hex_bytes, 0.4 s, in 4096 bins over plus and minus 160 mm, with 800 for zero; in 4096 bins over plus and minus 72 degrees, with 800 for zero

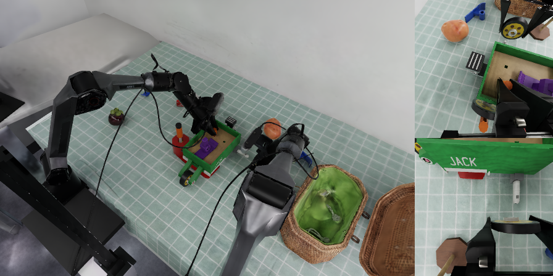R 160 770 496, -29 92 25, 57 -4 82, 76. L 18 727 607, 54 82 -20, -36 1 -93, 16. Camera 826, 0 79 62, 100 1 0

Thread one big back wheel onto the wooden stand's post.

7A662E42E72152B5BD58F800800800800800800EDD
